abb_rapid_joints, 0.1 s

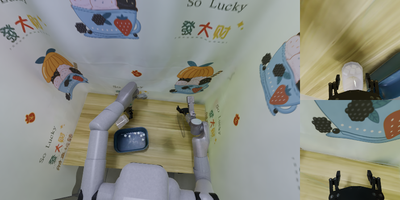R joints 15 15 -7 -103 21 61 -2, 563 -228 142, 79 14 -60, 17 -99 -1, 70. L joints -96 4 141 -39 -62 66 -67, 507 188 83, -19 20 -96, -73 -68 0, 68. Camera 74 -11 1181, 46 3 -89, 6 -100 0
T_ROB_R: MoveAbsJ [14.5,15.3,-6.7,-102.7,21.0,61.3,-1.9], vmax, fine, tool0;
T_ROB_R: g_MoveTo 70.0;
T_ROB_L: MoveAbsJ [-95.6,3.8,141.1,-39.5,-62.0,66.4,-66.7], vmax, fine, tool0;
T_ROB_L: g_MoveTo 68.4;

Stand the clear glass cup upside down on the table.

T_ROB_L: MoveAbsJ [-95.4,3.9,141.1,-39.6,-62.0,66.4,-66.3], vmax, fine, tool0;
T_ROB_L: g_MoveTo 69.7;
